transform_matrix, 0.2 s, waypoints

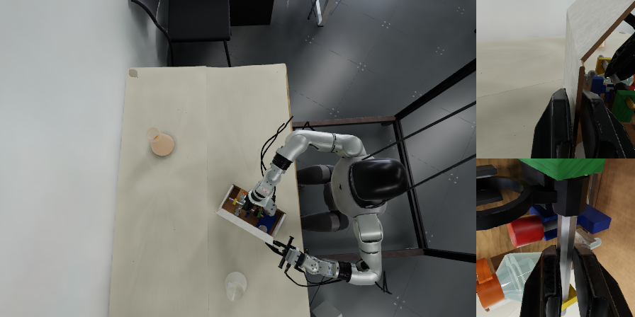R 377 22 101, 38 32 -87, 49 73 48, 10. L 311 160 144, 83 -56 -1, -56 -82 6, 8. Camera 417 89 1143, -2 -25 -97, -100 10 0
right matrix: -0.786 0.486 0.382 0.377 0.606 0.728 0.321 0.022 -0.122 0.484 -0.867 0.101; gripper: 0.010
left matrix: 0.045 -0.562 0.826 0.311 0.045 -0.825 -0.564 0.160 0.998 0.062 -0.012 0.144; gripper: 0.008

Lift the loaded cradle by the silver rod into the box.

right matrix: -0.785 0.487 0.383 0.381 0.607 0.727 0.320 0.028 -0.122 0.483 -0.867 0.083; gripper: 0.000
left matrix: 0.048 -0.561 0.826 0.311 0.044 -0.825 -0.563 0.160 0.998 0.064 -0.015 0.144; gripper: 0.007
